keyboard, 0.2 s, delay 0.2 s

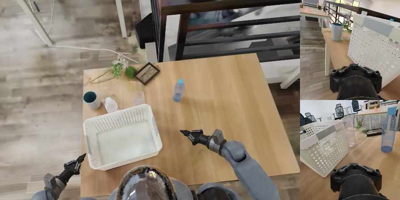R 150 1146 335, -72 52 47, 64 21 74, 0. L -370 1182 219, 41 47 78, 91 -20 -36, 0. Camera 1250, -2 91 41, 100 2 0

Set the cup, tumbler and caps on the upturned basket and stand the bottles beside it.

R> a27 f11 w1 k1 q1 j1 L> d3 f3 e1 l1
